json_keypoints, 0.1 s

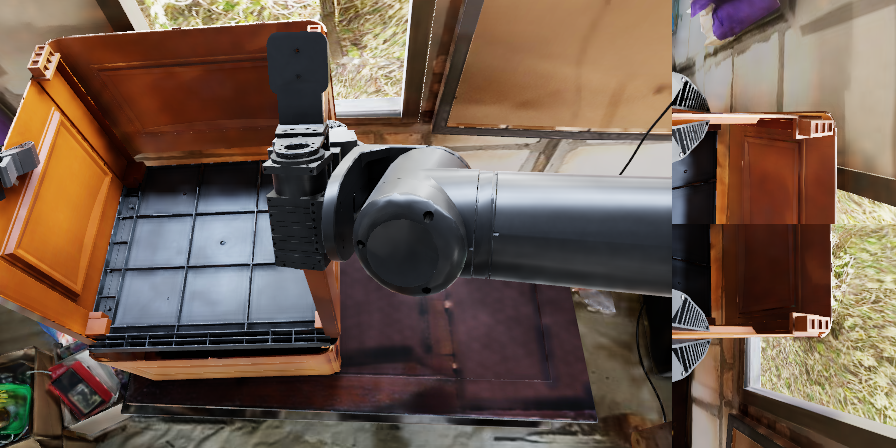R 511 60 528, 78 3 -62, 5 -100 1, 5. L 488 449 520, 77 4 -64, 5 -100 -1, 5. Camera 152 1 988, 45 8 -89, 4 -100 -6
{"right": {"points": [416.7, 55.7, 602.2, 510.0, 72.3, 527.5, 511.2, 47.1, 527.6]}, "left": {"points": [395.6, 444.0, 596.9, 488.5, 436.8, 520.3, 487.2, 462.0, 520.5]}}

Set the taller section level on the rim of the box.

{"right": {"points": [416.6, 61.7, 603.2, 510.7, 76.7, 529.6, 511.8, 56.7, 529.6]}, "left": {"points": [395.5, 446.3, 601.4, 490.3, 442.4, 527.3, 489.1, 462.3, 527.4]}}
